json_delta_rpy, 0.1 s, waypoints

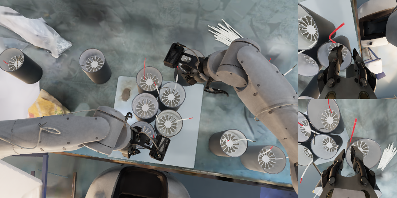R 506 -75 176, 13 42 -90, 96 -29 0, 17. L 244 39 136, -8 -33 -94, -98 21 1, 28. Camera 239 7 928, 21 3 -98, 16 -99 0

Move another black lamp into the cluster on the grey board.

{"right": {"position": {"x": -17.7, "y": -25.7, "z": -2.4}, "rotation": {"roll": 0.0, "pitch": 0.0, "yaw": 4.4}, "grip": 0.00}, "left": {"position": {"x": -0.4, "y": 2.0, "z": 3.9}, "rotation": {"roll": -0.1, "pitch": -0.3, "yaw": 0.3}, "grip": 0.25}}
